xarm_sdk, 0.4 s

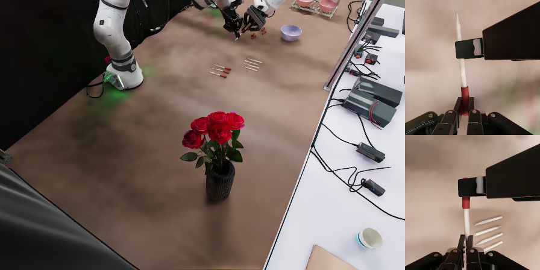R 392 21 121, 54 1 -84, 84 1 54, 5. L 401 96 118, -55 -6 -83, -83 7 55, 12. Camera 847 -1140 869, -29 48 -83, 86 51 0
right.set_servo_cartesian([391.7, 20.9, 121.2, 147.4, -0.2, 91.0])
right.set_gripper_position(49)
left.set_servo_cartesian([401.0, 96.4, 118.3, 146.7, -5.4, -91.5])
left.set_gripper_position(118)

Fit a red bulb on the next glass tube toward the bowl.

right.set_servo_cartesian([392.1, 20.3, 121.4, 147.4, -0.2, 91.0])
right.set_gripper_position(1)
left.set_servo_cartesian([401.0, 68.8, 117.9, 146.6, -5.8, -91.5])
left.set_gripper_position(3)
